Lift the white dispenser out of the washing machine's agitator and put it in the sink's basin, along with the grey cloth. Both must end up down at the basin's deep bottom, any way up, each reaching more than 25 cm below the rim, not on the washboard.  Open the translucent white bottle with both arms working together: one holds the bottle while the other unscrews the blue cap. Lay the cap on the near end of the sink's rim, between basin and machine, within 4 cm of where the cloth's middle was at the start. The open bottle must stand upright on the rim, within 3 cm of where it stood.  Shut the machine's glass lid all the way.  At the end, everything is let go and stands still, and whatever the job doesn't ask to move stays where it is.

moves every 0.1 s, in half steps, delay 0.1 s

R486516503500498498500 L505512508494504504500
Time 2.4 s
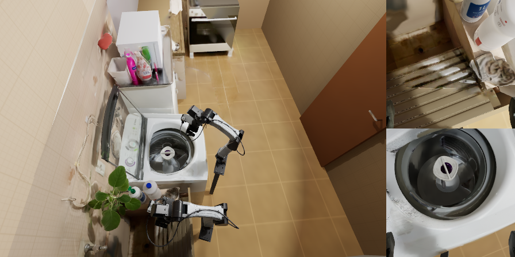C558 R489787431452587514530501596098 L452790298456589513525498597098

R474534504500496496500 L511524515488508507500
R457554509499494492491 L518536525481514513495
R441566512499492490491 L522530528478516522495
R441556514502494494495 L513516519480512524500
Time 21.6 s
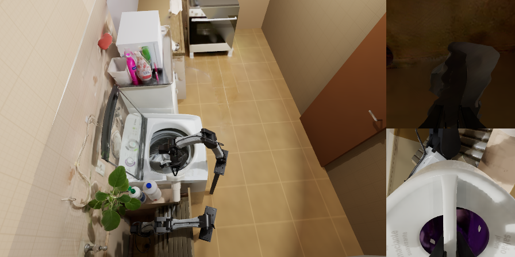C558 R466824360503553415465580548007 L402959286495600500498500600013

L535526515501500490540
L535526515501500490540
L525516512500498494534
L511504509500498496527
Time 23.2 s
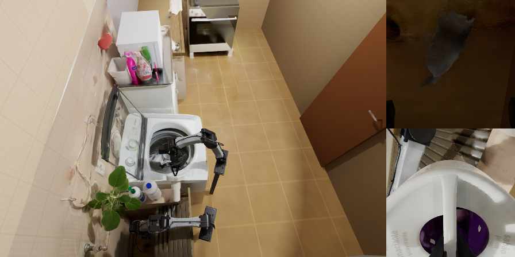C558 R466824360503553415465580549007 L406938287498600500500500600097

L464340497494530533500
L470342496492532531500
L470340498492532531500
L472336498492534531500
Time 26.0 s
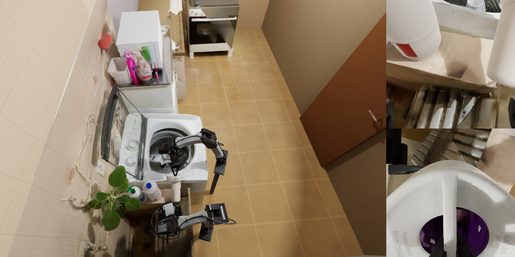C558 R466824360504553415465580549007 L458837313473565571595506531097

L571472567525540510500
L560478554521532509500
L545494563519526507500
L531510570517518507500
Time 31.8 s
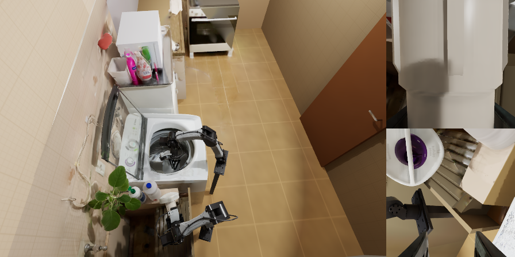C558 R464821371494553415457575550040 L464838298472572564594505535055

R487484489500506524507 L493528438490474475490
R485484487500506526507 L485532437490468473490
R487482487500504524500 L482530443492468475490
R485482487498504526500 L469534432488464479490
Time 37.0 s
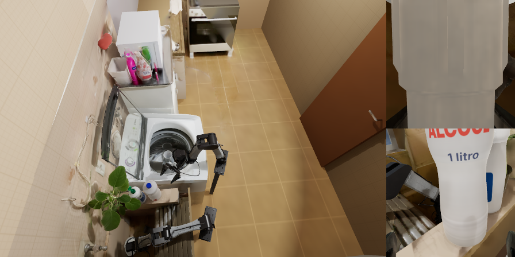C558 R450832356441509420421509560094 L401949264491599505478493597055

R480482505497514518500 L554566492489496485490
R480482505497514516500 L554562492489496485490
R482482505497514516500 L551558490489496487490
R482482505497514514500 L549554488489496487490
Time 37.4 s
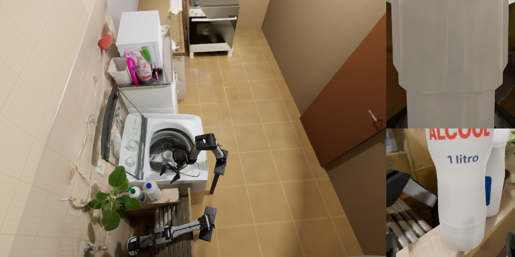C558 R449832356440506420421506561094 L403954264492600505478493597055

R482482505497514514500 L549552488489496487490
R482482507497514512500 L549552488489496487490
R482484507497514512500 L551554488489496487490
R484484507497514512500 L547550488489496487490
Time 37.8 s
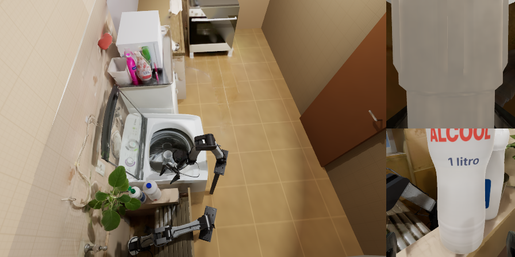C558 R448832355439504421421504561094 L404956264493600505478493597055

R486486507497512508500 L543544487489496487490
R490490507498508506500 L543538487489496487490
R492494505498506502500 L545534487489496487490
R496498502 L547534486489496485490
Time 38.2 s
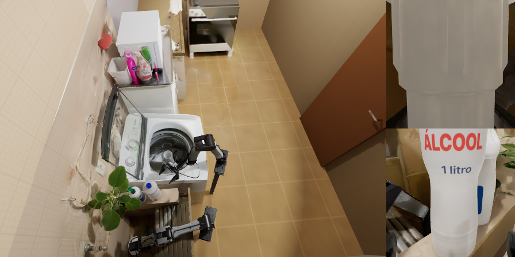C558 R447830356435501424424501565094 L404958264492600505478493597055

L547534488489496485490
L545532489491496487490
R502502498 L538526493493498488490
L522512494495498492490
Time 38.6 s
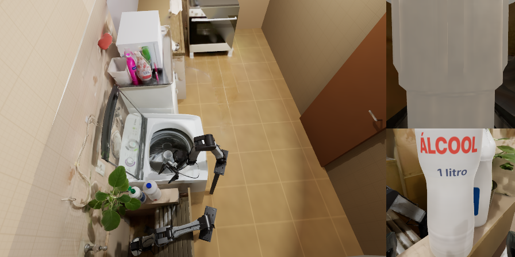C558 R446830356434501425425501566094 L408961263496600502477497597055

L510504495
L508504495
L508504497
L508504497
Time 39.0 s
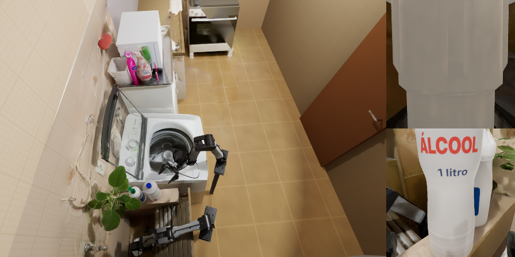C558 R446830356434501425425501566094 L408961263498600501476498597055

L508504497
L508504497
L508504499
L508504499
L508504499
L508504499
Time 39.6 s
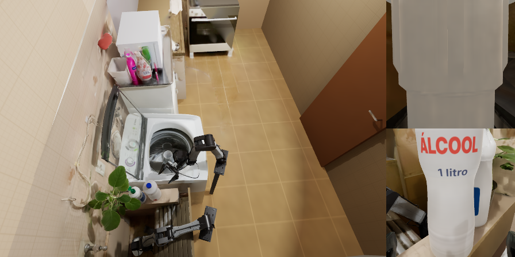C558 R446830356434501425425501566094 L408961263498600501477499597055

L506504502
L506504502
L506504502
L506504502
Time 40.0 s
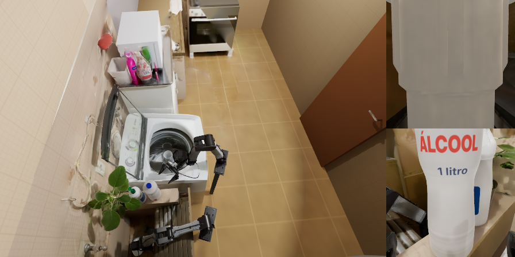C558 R447830356434501425425502566094 L408961263498600500477499597055

L506504502
L506504502
L506504502
L506504502500500500540
L506502502500500500540
L502502504502502500531
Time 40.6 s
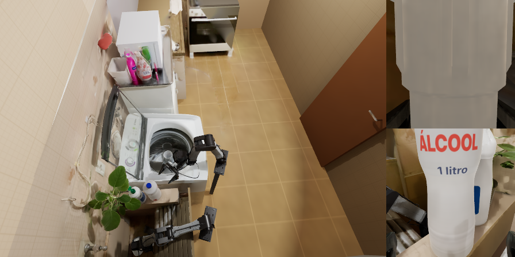C558 R447830356434501425425502566094 L412963263501600499476501597093

L480490503505502508505
L468484500503502510500
L468482500503502510500
L468482500503502510500
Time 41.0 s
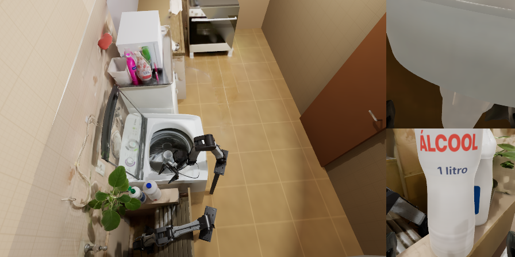C558 R447830356434501425425502566094 L413964263503600499476502597097

L472484500503502510500
R478500480 L462462499503502510500
R459500457 L454442497501502510500
R459498461 L458442497501502508500
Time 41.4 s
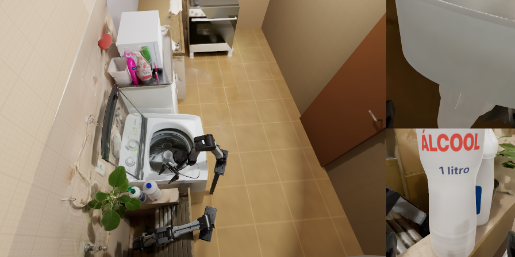C558 R446830353436501423423502564094 L412963264502600500476501597097

R449500464 L447422494499504512500
R448504470 L445408494499504512500
R443504466 L452408498499504510500
R449506464 L454400497497506514493
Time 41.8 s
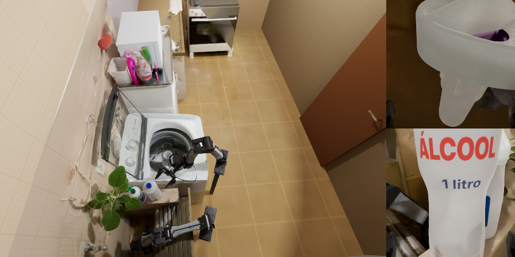C558 R440830346436501423423501564094 L408953263500600499476500597097

R452506469 L466394499497508516493
R452504471 L480392503497508516495
R460504481 L470414500497508518500
R463504483 L466412501497508520491
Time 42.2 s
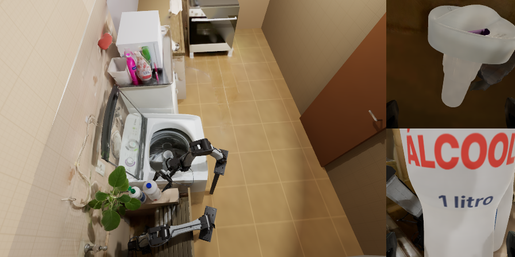C558 R435830341436501423423501564094 L408939263497600499477500597091

R462504481 L474410502497510520491
R458504477 L488398507497510516495
R466504480 L480412503497510516500
R471504486 L470406502495510520491
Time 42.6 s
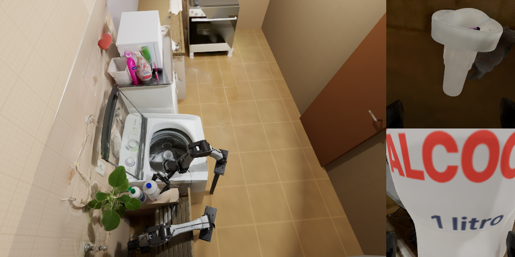C558 R432830337436502423423502564094 L408928263493600498480500598083

R471504490 L476404504495510520491
R469502488 L491396509495512516495
R473500490 L486414507497510514500
R477502494500502502494 L480410507497510518491
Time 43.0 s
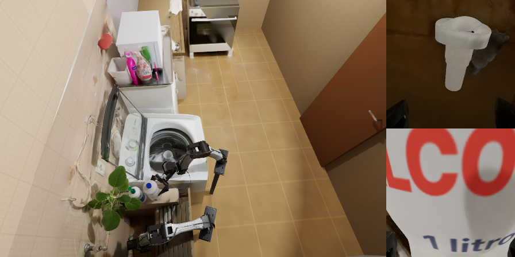C558 R430830335436502423423502564094 L408918263488599497482501598074

R482502497500502502494 L487408509497512516491
R482502499 L499400512497512514495
R484502499 L493412511497510514500
R486502499500500502465 L495410512497512514493
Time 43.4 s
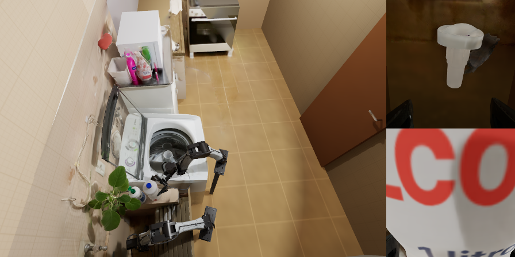C558 R429830335435502424424502565089 L407904263481598496485501599066

R488502499500500502465 L503410516497514514493
R496502498500498500477 L512404521497516512500
R496502498500500502478 L503420518497514512500
R498502500500500500478 L504418522497514512500
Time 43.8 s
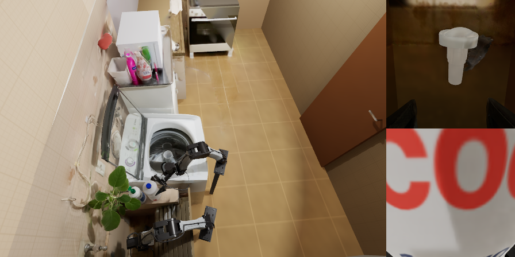C558 R428830335435502424424502565077 L409892264476597495489502599060

L518420527497516508500
L530414532498518506500
L520426527498516506500
L524424528498516506495
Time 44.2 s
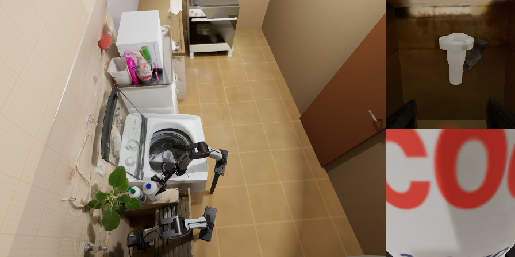C558 R428830335435502424424502565077 L410880266471596495494503600060

L537430533498518504495
L551424540498522502500
L539436533498518502500
R502500498502500504490 L537432533498520502500
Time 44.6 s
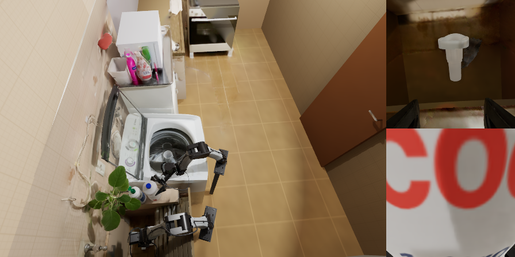C558 R428830335435502424424502565077 L414871269469595496500504600056

R506498498502500506490 L543436537498520500500
R510498495505500510490 L557430542498522498500
R510498495505500510490 L549442539500520498500
R516496493507500516490 L547440537498520500500
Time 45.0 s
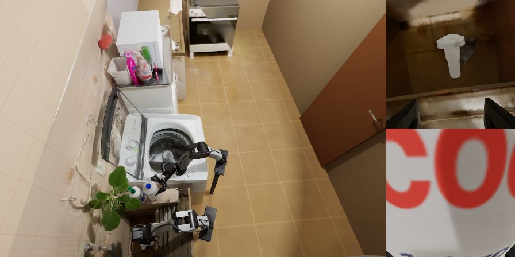C558 R428830335435502424424502565077 L418860272466594496507506600056

R521494488509500519490 L553442536498520498500
R527494486512500523490 L563436541498522496500
R527494488512500523490 L551446536498520498500
R529494488512500525490 L551444536498520498500
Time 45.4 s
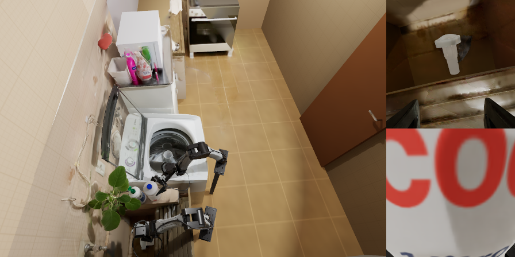C558 R429830334435500424424497564077 L424848276463593498515509598056

R531494486514502525490 L557448538500520496500
R535494485514502527490 L563440541500522496500
R531496488512502523490 L555450536500520496500
R529496490512504521490 L553448536498520498500
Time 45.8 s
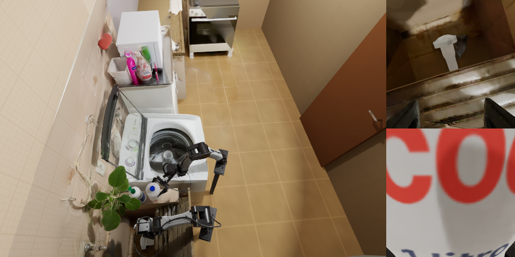C558 R431829332436497423424488564077 L428839280462592499522510597056

R529498490511504519490 L553446536498520496500
R531498490512504521490 L555432540498522498500
R527498492511504517490 L545436533498520500500
R525498492509504515490 L539428535498522504500
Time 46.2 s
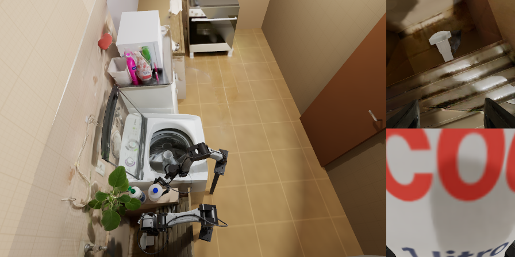C558 R434829331437495423425478563077 L436831285463593501531511595056

R526500494509504513490 L541426539496524502500
R526500494509504513490 L546420547496528502500
R522500496507504512490 L537434537498522502500
R520500499507502510490 L539436539496524502500
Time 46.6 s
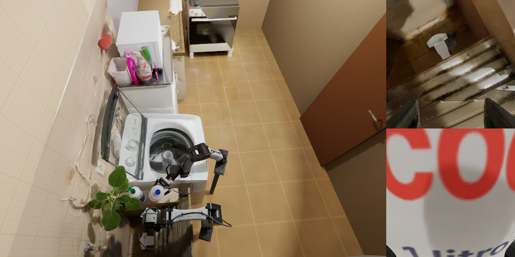C558 R436829330437493423427472562077 L440820290461592504540513591056

R518500499505504508490 L543436543496526500500
R518500499504504506490 L546426553496532500500
R516500501504504506490 L539436539496524502500
R514500501502504504490 L541438539496526500500
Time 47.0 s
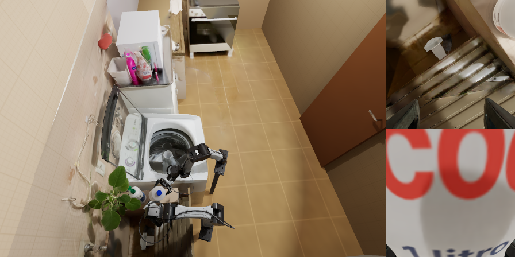C558 R437829329437493422427470562077 L444812296462592506550515586056

R514500503 L543442545494528498500
R514500503 L544432555494534498500
R514500503 L537446541494528498500
R510500503 L533460546492526495500
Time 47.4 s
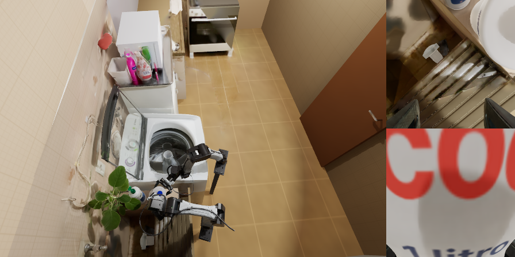C558 R438829329436492423429467562077 L448800305461591511562517576056

R508500503 L530472554491528491500
R506500504 L523472564491530491500
R504500504 L512486559491524491500
L508500548491518491500
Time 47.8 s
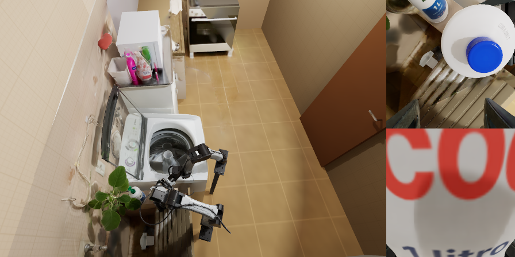C558 R438829329436492424430466563077 L451794315465592516573517566056

L503510538491514493500
L500508528492508495500
L498504522494506496500
L497500518494504498500
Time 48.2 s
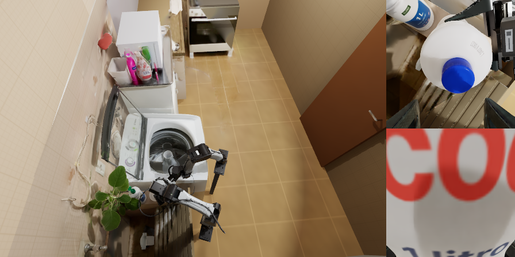C558 R439829329436492424430467563077 L451796322469594517579515559056

L497502516494502498500
L497504516494502498500
L497504514496502496500
L495504514
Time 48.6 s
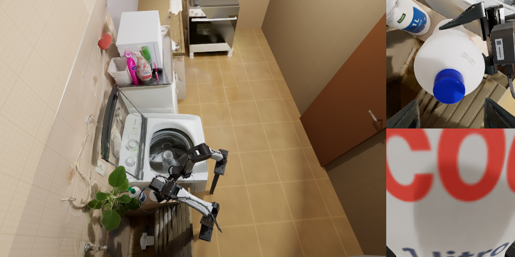C558 R439829329436493424430467563077 L451796324470594517581515557056

L497502510496500498500
L501502508
hold
hold
